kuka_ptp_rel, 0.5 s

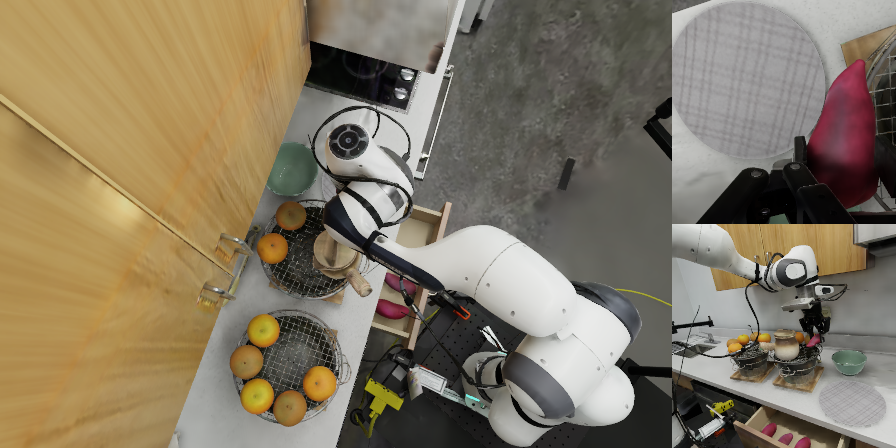R joints 4 2 -11 -112 -5 117 -12, 572 -88 446, 2 -9 -100, -13 99 -9, 47. Camera 353 220 1510, 18 -20 -96, -76 -65 0

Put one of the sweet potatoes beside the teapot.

PTP_REL {A1 1.55, A2 2.00, A3 1.87, A4 -0.96, A5 0.44, A6 3.10, A7 3.19}
GRIP(6.6)
